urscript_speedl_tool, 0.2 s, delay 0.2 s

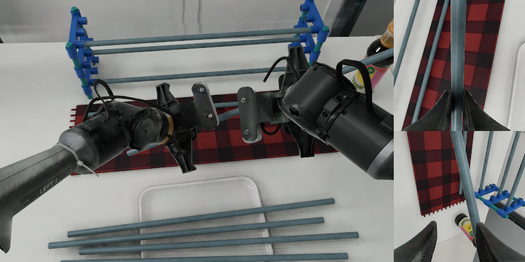R 171 463 354, 18 79 58, -12 -57 81, 41. L -3 568 370, 40 78 49, 31 39 -87, 12. Camera 717, 1 84 54, 100 -1 0

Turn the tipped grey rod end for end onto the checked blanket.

speedl(in_tool([0.013, -0.001, -0.043, 0.11, 0.31, 1.07]), a=5) # right
rq_move(149) # right
speedl(in_tool([0.010, 0.048, -0.049, -0.08, 0.03, -0.39]), a=5) # left
rq_move(255) # left
